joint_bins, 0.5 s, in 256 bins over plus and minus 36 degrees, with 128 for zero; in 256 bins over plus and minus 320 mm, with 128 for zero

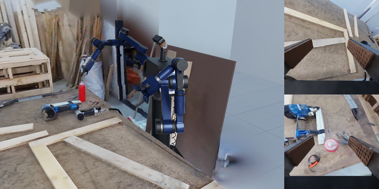R joints 20 13 -104 86 71 49, 565 -369 217, 58 0 -82, 0 -100 0, 75. L joints -92 -62 -141 98 -128 142, 326 524 317, 78 -2 -62, 29 -87 39, 74. Torso joints 30. Base. Camera 626 1812 841, -25 -91 -34, -96 27 0

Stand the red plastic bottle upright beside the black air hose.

115 124 118 119 115 135 255 128 128 128 128 128 128 252 128 128 128 128
